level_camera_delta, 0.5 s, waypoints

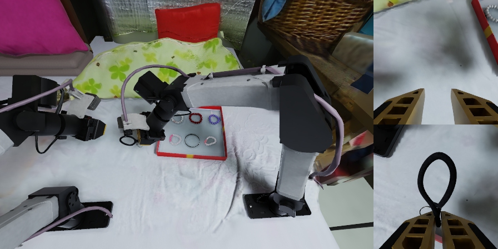R -137 436 276, -58 80 -16, -38 -9 92, 4. L -282 409 308, 22 79 57, 95 -4 -31, 29. Camera 542, 3 78 62, 100 -4 0

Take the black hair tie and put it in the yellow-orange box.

R428490560463500564496 L536444478536491427509
